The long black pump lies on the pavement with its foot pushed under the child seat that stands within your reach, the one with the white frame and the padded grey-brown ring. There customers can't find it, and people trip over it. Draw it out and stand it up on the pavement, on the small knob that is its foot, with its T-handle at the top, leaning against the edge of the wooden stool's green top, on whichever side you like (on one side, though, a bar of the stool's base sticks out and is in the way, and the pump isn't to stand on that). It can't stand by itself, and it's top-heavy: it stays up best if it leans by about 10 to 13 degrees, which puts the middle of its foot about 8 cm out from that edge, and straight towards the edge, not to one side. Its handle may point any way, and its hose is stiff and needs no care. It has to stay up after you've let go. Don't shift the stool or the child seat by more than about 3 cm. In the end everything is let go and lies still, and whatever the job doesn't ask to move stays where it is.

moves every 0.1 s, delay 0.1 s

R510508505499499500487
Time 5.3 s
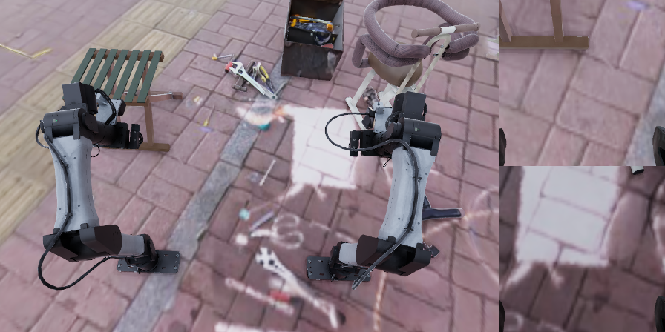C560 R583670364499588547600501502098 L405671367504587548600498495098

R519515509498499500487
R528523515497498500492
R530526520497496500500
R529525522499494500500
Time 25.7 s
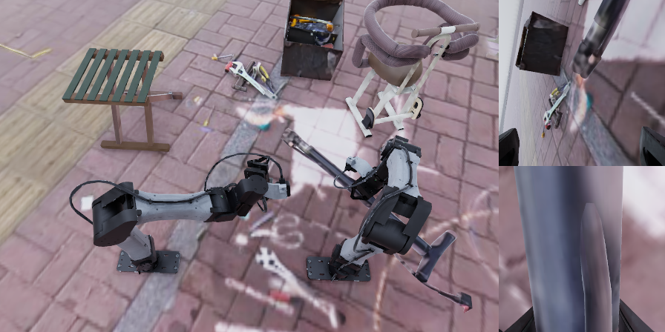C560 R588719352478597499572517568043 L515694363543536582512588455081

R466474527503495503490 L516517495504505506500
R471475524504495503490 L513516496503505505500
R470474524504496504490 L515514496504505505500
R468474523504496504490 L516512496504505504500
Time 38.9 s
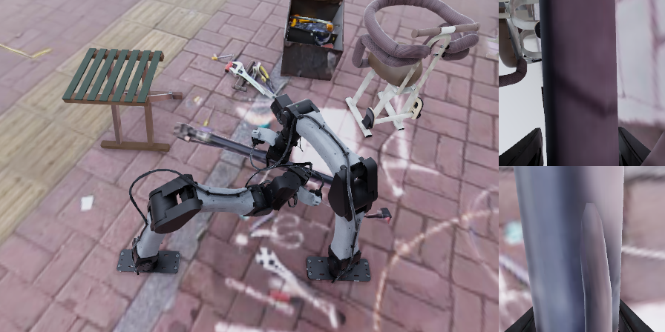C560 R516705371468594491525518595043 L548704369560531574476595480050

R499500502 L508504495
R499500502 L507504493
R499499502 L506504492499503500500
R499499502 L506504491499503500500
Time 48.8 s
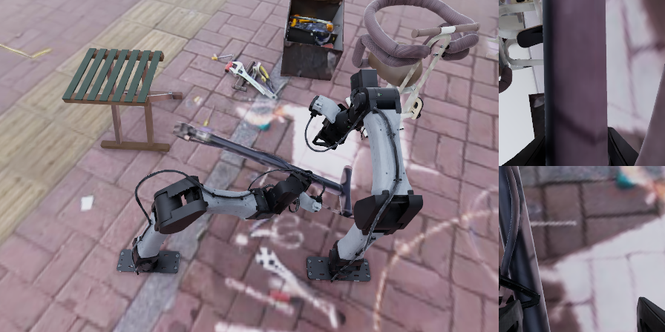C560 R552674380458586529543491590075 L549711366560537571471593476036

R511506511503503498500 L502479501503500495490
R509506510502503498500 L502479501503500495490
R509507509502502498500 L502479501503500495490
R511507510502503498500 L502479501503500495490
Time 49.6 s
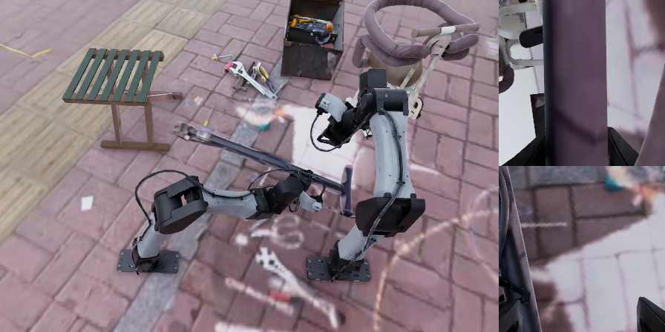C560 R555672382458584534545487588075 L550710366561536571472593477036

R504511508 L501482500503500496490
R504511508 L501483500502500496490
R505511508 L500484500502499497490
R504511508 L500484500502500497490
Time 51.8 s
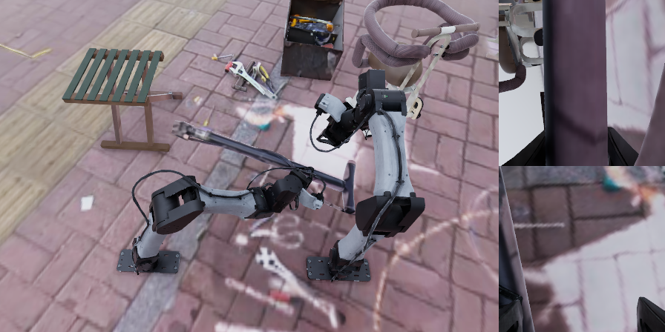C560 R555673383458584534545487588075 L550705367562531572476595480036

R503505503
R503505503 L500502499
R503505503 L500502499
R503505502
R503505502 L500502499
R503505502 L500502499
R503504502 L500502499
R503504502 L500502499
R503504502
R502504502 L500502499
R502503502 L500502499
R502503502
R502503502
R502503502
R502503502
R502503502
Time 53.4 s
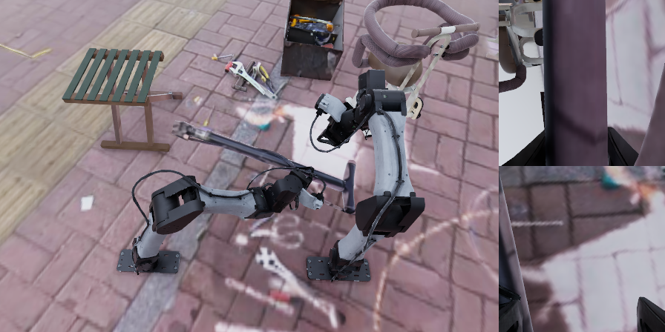C560 R556674383459585534545486588075 L550705367562531572476595480036

R501503502
R501503502
R500502501
R500502501
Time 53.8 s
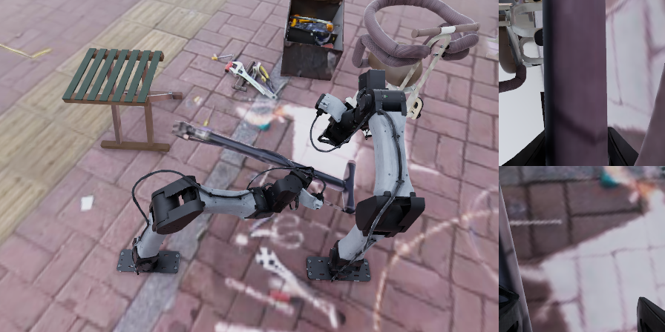C560 R556674383460585534546486588075 L550705367562531572476595480036

R500502501
R500502501
R500502501
R499502501
R499502501
R499502501
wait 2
L491498498498498500490
L483496497497495499490
L469490495495493498490
L459483495494490496490
L462481497495489496490
L460480499495489495490
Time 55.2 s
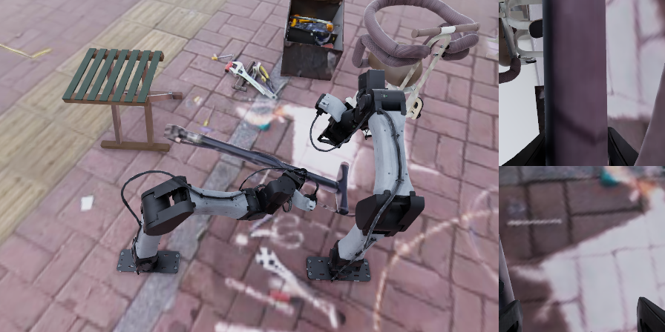C560 R556674384460585534546487588075 L542704365560534573477594475036

L458485499494490495490
L452493497491491497490
L462500497492492500490
L462501500492494500490
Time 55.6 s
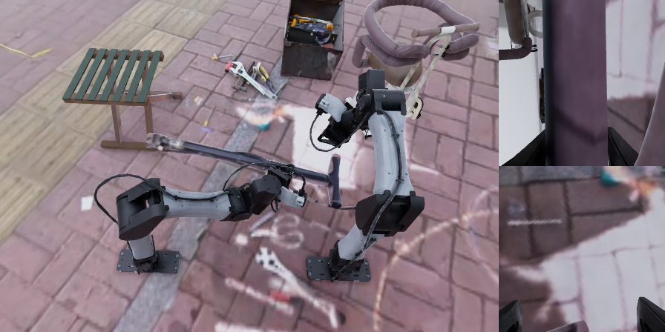C560 R556674384460585534546487588075 L531695362558531575487595471036

L458502502491495500490
L451504501489496499490
L460506501490497500490
L463504500490499499490
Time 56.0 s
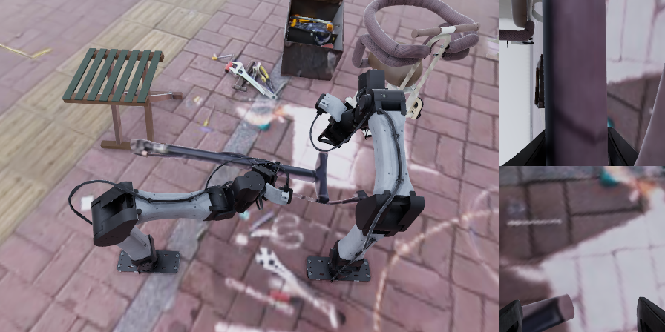C560 R556674384460585534546487588075 L519690362557532576492594466036

L465505498489502498490
L460507496488505498490
L468510497489504500490
L462501501489503497490
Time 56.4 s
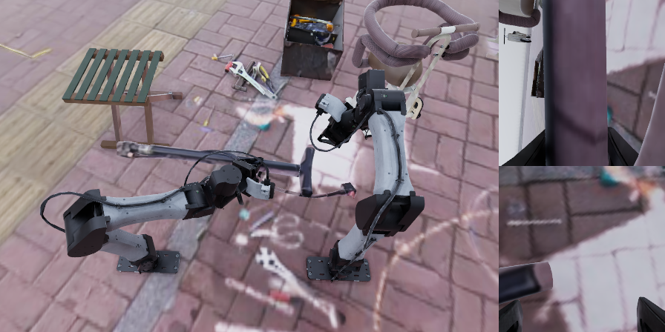C560 R556674384460585534546487588075 L504684362560532574499592460036

L457493503488503493490
L448484507487503489490
L445475511487501486490
L451470514488500484490
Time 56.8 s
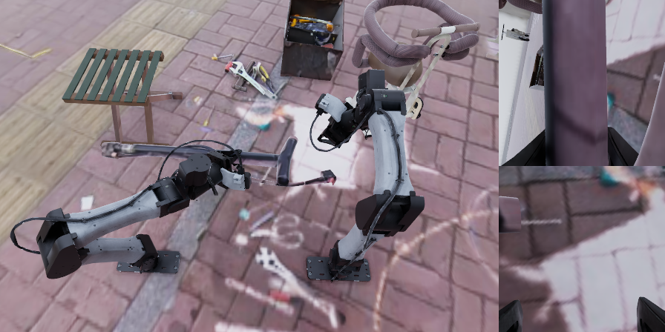C560 R556674384460585534546487588075 L489677365562530573508589456036

L459469514488501483490
L467465515488502482490
L469454517490502480490
L470440519493501477490
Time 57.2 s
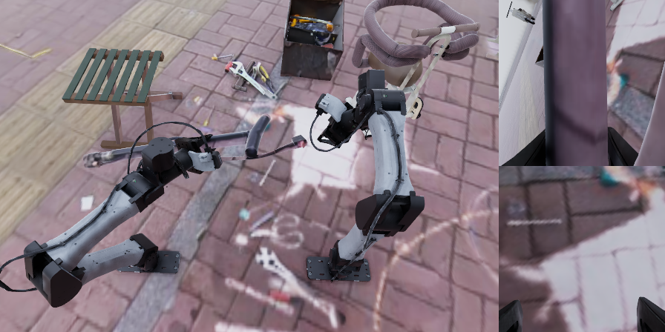C560 R556674384460585534546487588075 L467668373558529576527581449036

L469431520496500475490
L470429521498500474490
L471431523498500474490
L472438527497500474490
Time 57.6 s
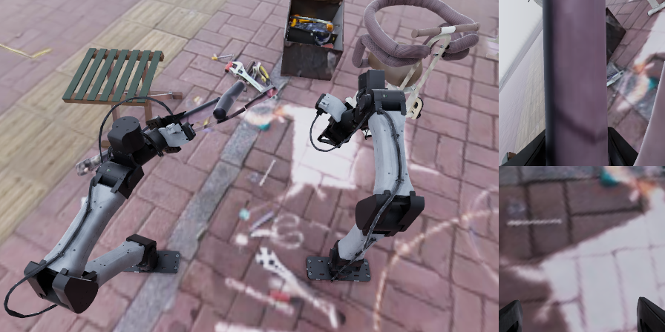C560 R556674384460585534546487588075 L453651379554518582546575452036

L470443530496501473490
L466446530496501472490
L462446530496500472490
L466450527498502473490
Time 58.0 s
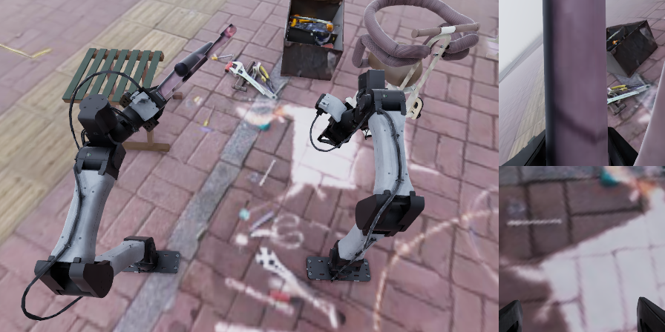C560 R556674384460585534546487588075 L438637388548510587566561456036

L471453522501503476490
L476458519502505477490
L486465514503507482490
L482466515504506482490
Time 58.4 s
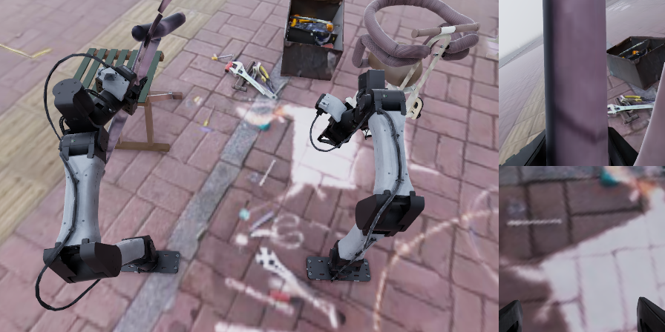C560 R556674384460585534546487588075 L424628395543504590580545461036

L477466516504505482490
L470464518504504480490
L476467516504504483490
L474471515504505482490
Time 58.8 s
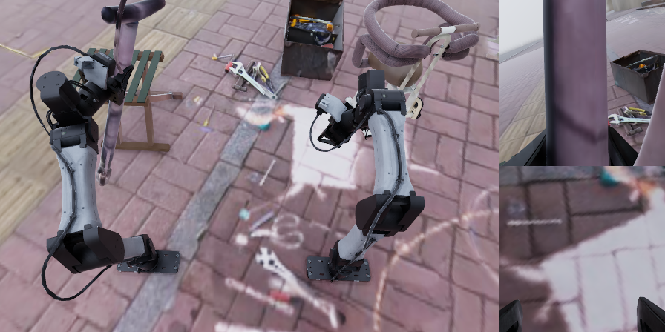C560 R556674384460585534546487588075 L414624399540498592587534463036

L473474514504506481490
L466475515504506480490
L472477514504505483490
L471480513504505482490
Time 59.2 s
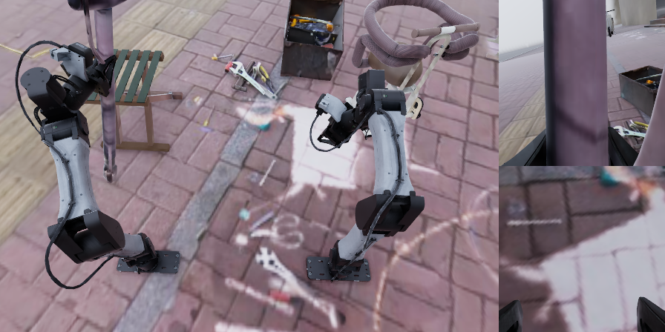C560 R556674384460585534546487588075 L404620403537491593591523466036

L473482511503506482490
L473482510503506482490
L473485510503505483490
L477488509503505485490
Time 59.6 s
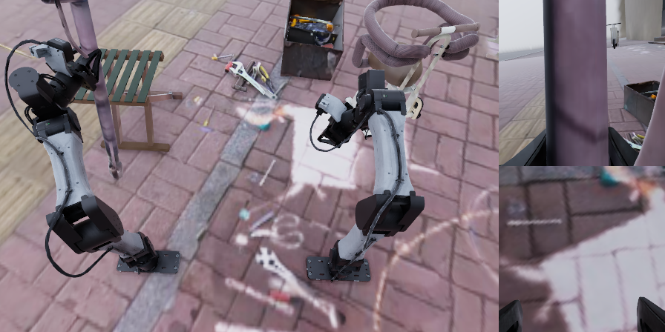C560 R556674384460585534546487588075 L394619406534485593594512467036

L482489507502506486490
L487490506501506488490
L488492506501506489490
L489493506500505489490
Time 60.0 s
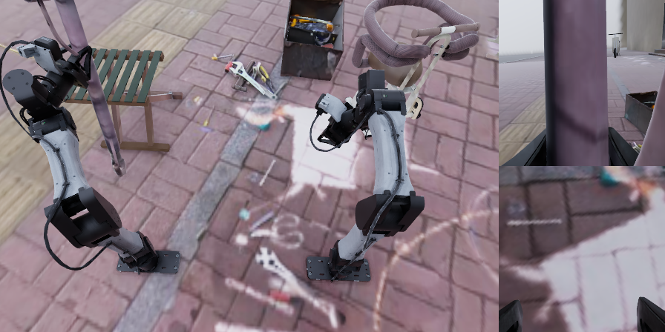C560 R556674384460585534546487588075 L389618407533481592594507467036

L488494507500505489490
L487495507499504489490
L486496508499504489490
L485497508499503489490
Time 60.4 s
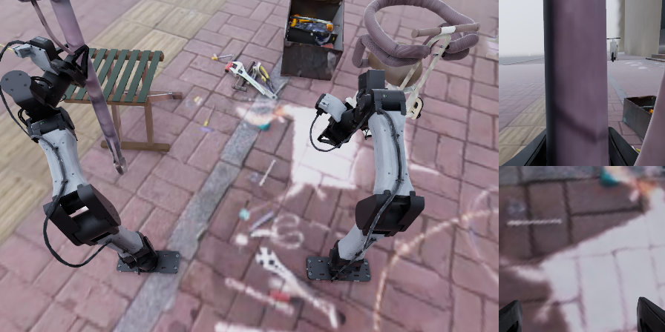C560 R556674384460585534546487588075 L387618407534479592594505466036

L487497507499503489490
L489496507499503490490
L492496506498504490490
L492497507498504491490
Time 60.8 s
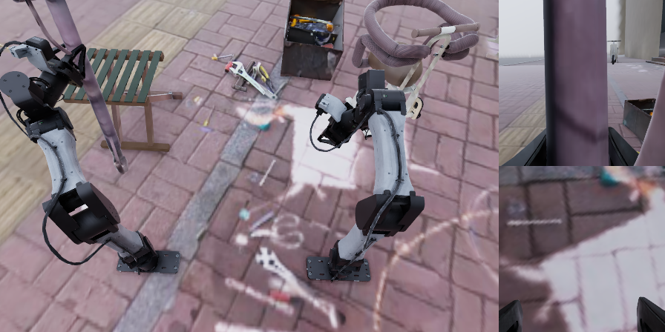C560 R556674384460585534546487588075 L385618407534478591594504466036

L492498507498503491490
L491499508498503491490
L491499508498503491490
L491499508498503491490
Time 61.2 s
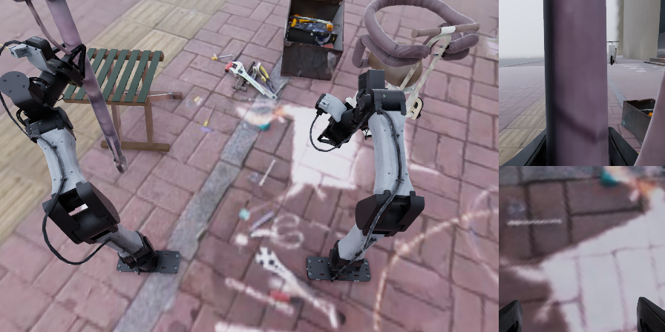C560 R556674384460585534546487588075 L386617407535477591594505465036

L491499508497502490490
L491500508497502490490
L491500508497502490490
L491500508497502490490
L491500507497502490490
L491500508497502490490
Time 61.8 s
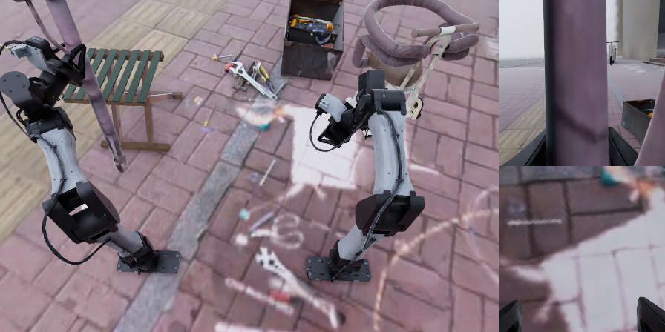C560 R556674384460585534546487588075 L386617407535477591594505465036

L492500507497502491490
L492499506497502491490
L493497504498502492490
L493497504498502492490
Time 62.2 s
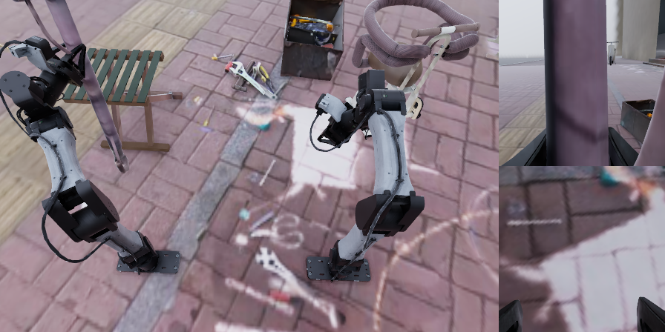C560 R556674384460585534546487588075 L385618408535477591594503465036

L494498504498502492490
L494498504498502492490
L494498504498502492490
L494498504498502492490
L494498504498502492490
L495499504498502493490
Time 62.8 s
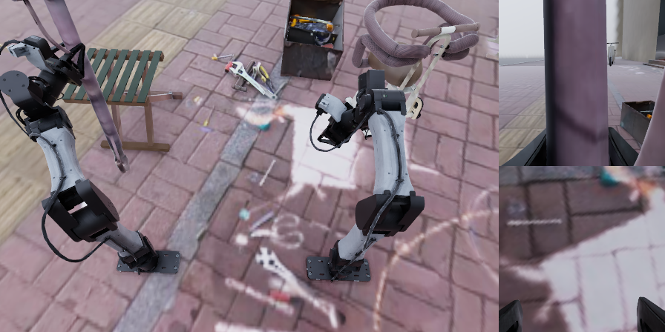C560 R556674384460585534546487588075 L385617408535477591594502465036

L496500503498502494490
L499500502498501495490
L500500500498501496490
L500499500499501497490
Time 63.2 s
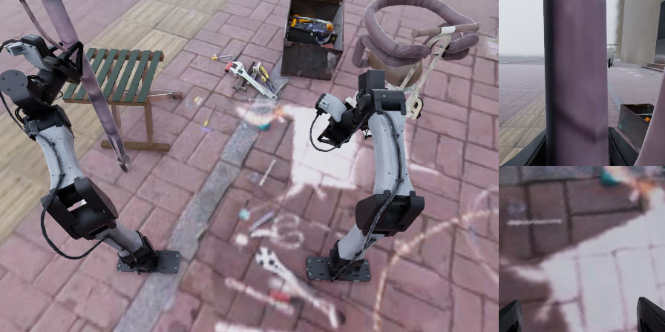C560 R556674384460585534546487588075 L383618409534476591593499464036

L500499500499501497490
L502500502500502497490
L504502504501504497490
L506505505502505497490
L508509507502505497490
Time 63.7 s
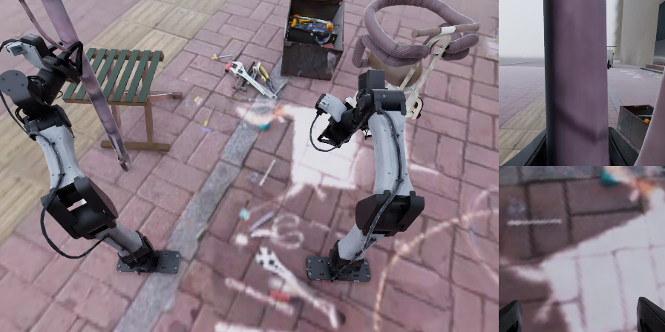C560 R556674384460585534546487588075 L383617409535475590593500463036

L507515506500504497490
L505521505498503496490
L504527506497503496490
L503529506495503495490
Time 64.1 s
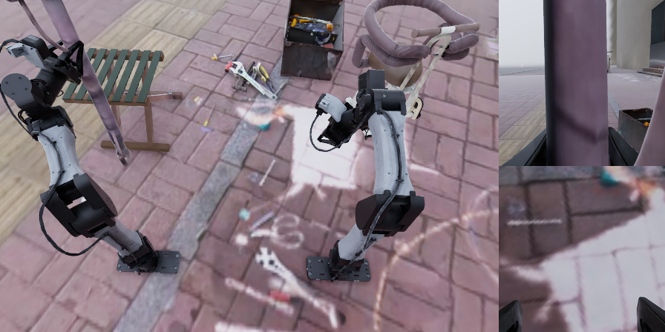C560 R556674384460585534546487588075 L384617409538472588592504462036

L503525506495502494490
L503522507495502495490
L503520508495501495490
L503520508496501495490
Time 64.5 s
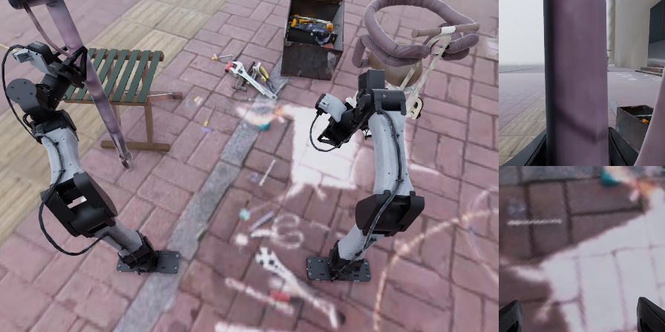C560 R556674384460585534546487588075 L384621410538472588592503461036

L503522511495501495490
L501522513494501495490
L500521512494500495490
L499519511494500495490
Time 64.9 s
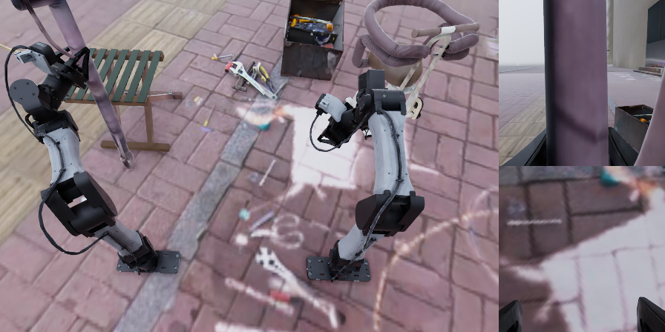C560 R556674384460585534546487588075 L385622410539472588592503460036

L500519511494500495490
L499519511494500495490
L499519511494500495490
L499519511494500495490
L499519511494500495490
L499519511494500495490
L499518510494500495490
L499518510495500495490
L496514507496499496490
L496511505496499496490
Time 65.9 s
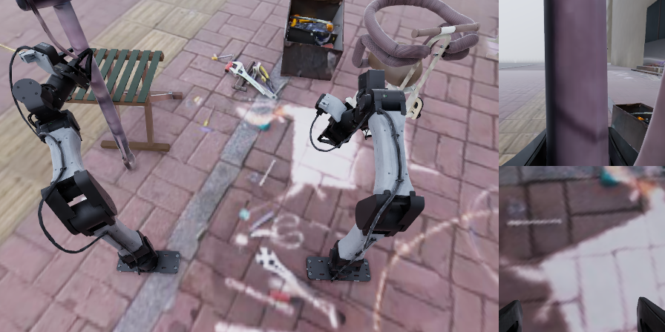C560 R556674384460585534546487588075 L386624412540473588591501459036

L497510504497499496490
L497510504497499496490
L497509504497499497490
L497509504497499497490
L497509504497499496490
L497509504497499496490
L497509504497499497490
L497509504497499497490
L497509504497499496490
L497509504497499496490
L497509504497499497540
L497509504497499497540
L497510504496499496540
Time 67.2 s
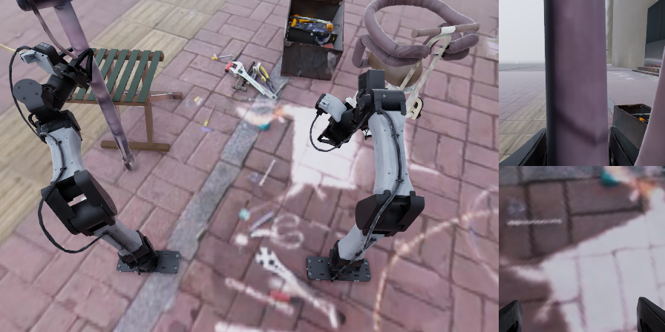C560 R556674384460585534546487588075 L386620411539469587592506461073

L496523507490501494522
L495532510486502492517
L495536512484503492507
L495537513483504492500
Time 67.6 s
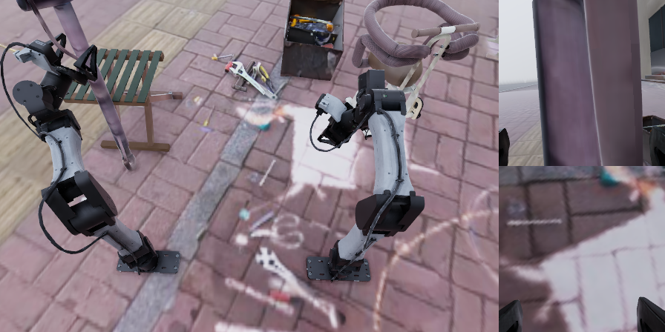C560 R556674384460585534546487588075 L386616410537464585593510464094

L496538513482504491500
L496538513482504491500
L495539513482504491500
L495539513482504491500
L496539513482504491500
L495539513482504491500
L496539513482504491500
L495539513482504491500
L495539513482504491500
L496539513482504491500
L496539513482504491500
L495538513482504491500
L495539513482504491500
L496539513482504491500
L496539513482504491500
L495539513482504491500
L495539513482504491500
L495539513482504491500
L496539513482504491500
L496539513482504491500
L495538513482504492500
L496538513482504492500
L496538513482504492500
L496537513483504492500
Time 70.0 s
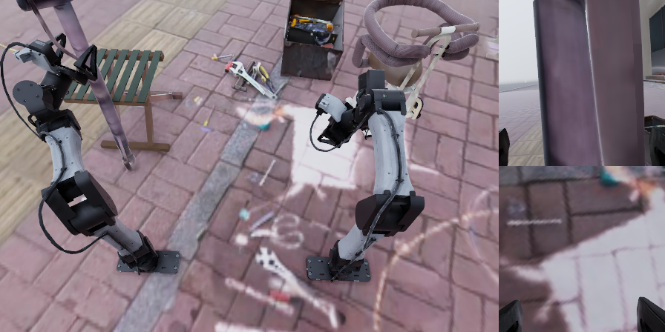C560 R556674384460585534546487588075 L386617410537464586593510464094

L496537512483504492500
L492539501483503492500
L487541490483503492500
L485543478484500492500
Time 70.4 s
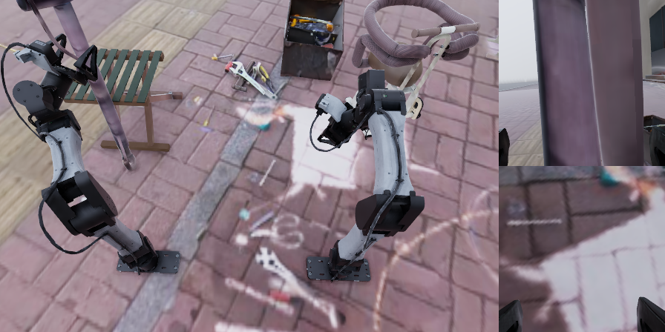C560 R556674384460585534546487588075 L386617409537465586593509464094

L482541472485497491500
L484539474485496491500
L488536485485498491500
L488537492485498490500
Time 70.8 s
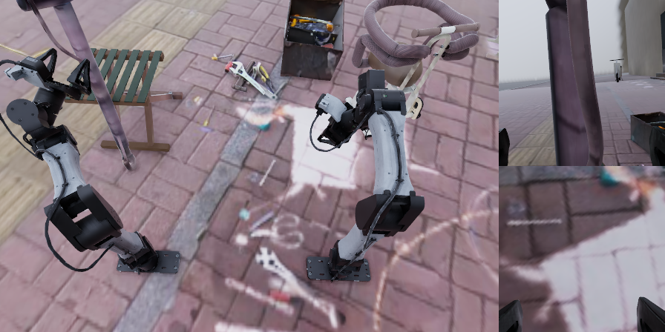C560 R556674384460585534546487588075 L383618397531465588595510470094

L486542496484497489500
L484545498483495488500
L484542501484495488500
L484540503484495488500
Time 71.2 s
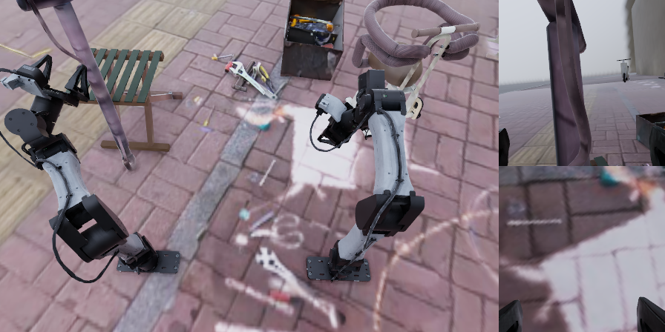C560 R556674384460585534546487588075 L383618391527464589596512476094

L482542505484495487500
L481545506483495487500
L481545506483495487500
L482544507483495487500
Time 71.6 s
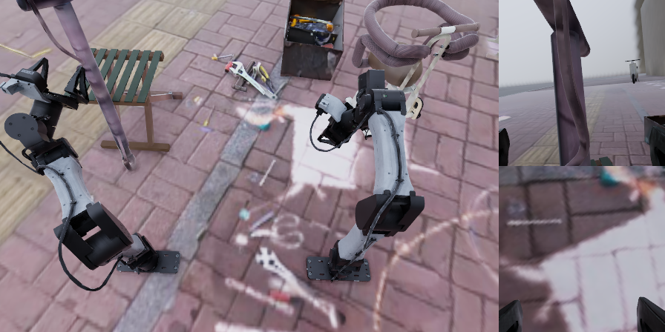C560 R556674384460585534546487588075 L383617388523463590597512480094

L482544508484495487500
L483544509484496487500
L483546511483497487500
L483545513483499487500
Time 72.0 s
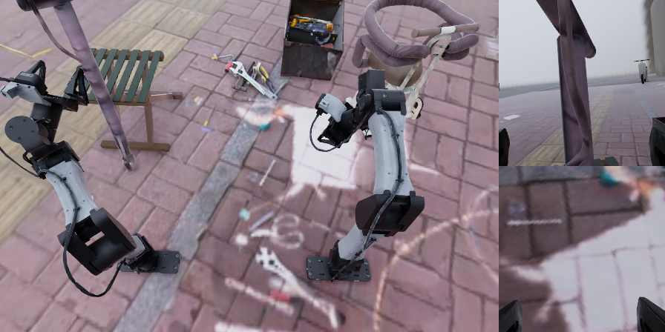C560 R556674384460585534546487588075 L382617386517463591598511486094

L484545513483500487500
L485545514483500487500
L485545514484501487500
L485544513484501487500
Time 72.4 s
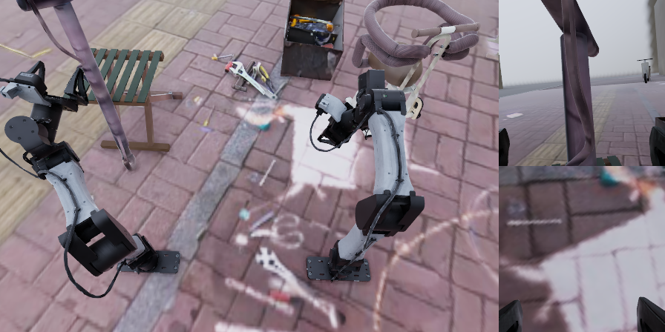C560 R556674384460585534546487588075 L382617386516463591599511487094

L486544513484501487500
L486544513484501488500
L486544513484501488500
L486544513484501487500
L486544513484501487500
L486544513484501488500
L487544513484501488500
L487544513484501488500
L487544513484501487500
L487544513484501487500
L487544513484502487500
L487544513484502487500
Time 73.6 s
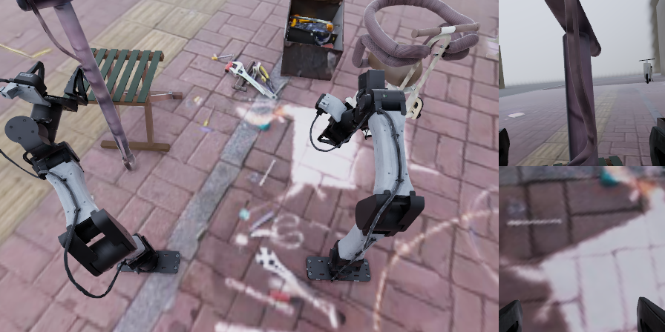C560 R556674384460585534546487588075 L381617386516463592599510487094

L487544513484502488500
L487544513484502488500
L487544513484502488500
L487544513484502488500
L487544513484502488500
L500500500500500500500
L500500500500500500500
L501497500
L499502502
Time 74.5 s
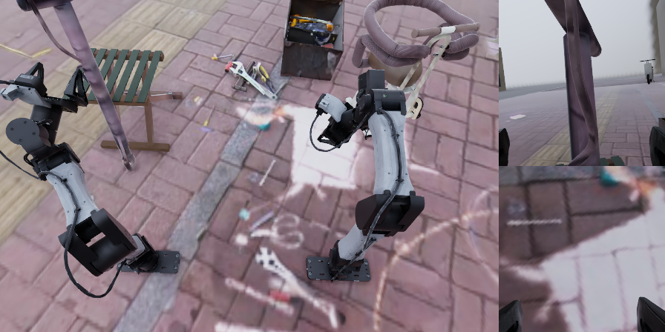C560 R556674384460585534546487588075 L381617385516462591599512488094

L498506504496500496500
L497507505495500496500
L496508505495500495500
L497508505495501495500
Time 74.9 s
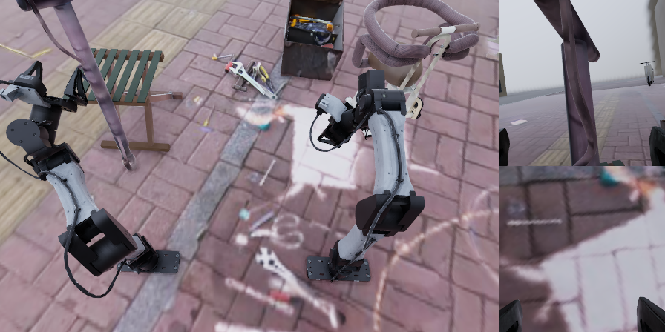C560 R556674384460585534546487588075 L382616385516460590598514488094

L497508505495501495500
L496509506495500495500
L496509506494500495500
L496510506494500495500
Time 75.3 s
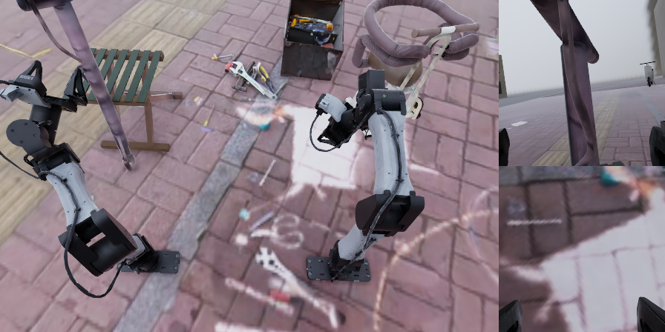C560 R556674384460585534546487588075 L382616385516460590598515489094

L496510506494501495500
L496510506494501495500
L496510506494501495500
L496510506494501495500
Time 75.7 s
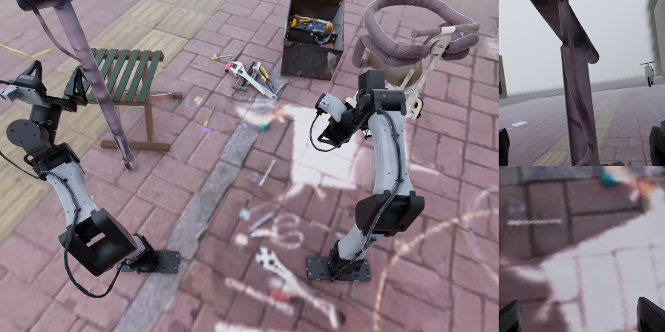C560 R556674384460585534546487588075 L382616385516459590598515489094

L496510506494500495500
L496510507494500495500
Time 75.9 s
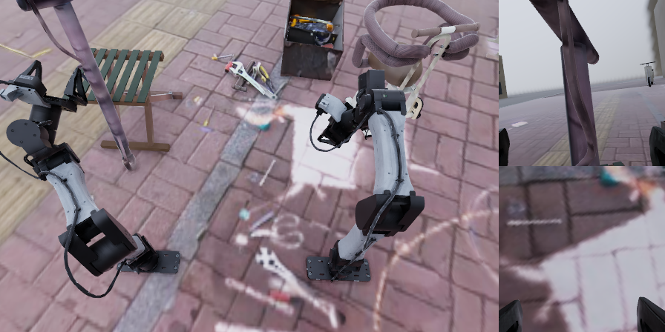C560 R556674384460585534546487588075 L382615385516459590598515489094

done
